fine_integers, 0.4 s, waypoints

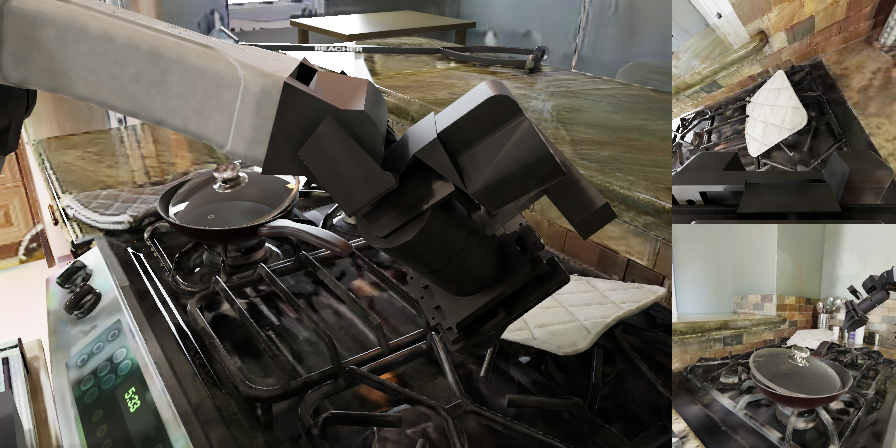R 445 -229 139, 75 9 -65, -17 -93 -33, 40. Camera 136 -523 445, 45 77 -45, 86 -50 0
44516,-22885,13907,-26270,4278,-11677,3983

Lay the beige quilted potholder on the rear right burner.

45524,-21157,12507,-22463,7845,-11155,4450
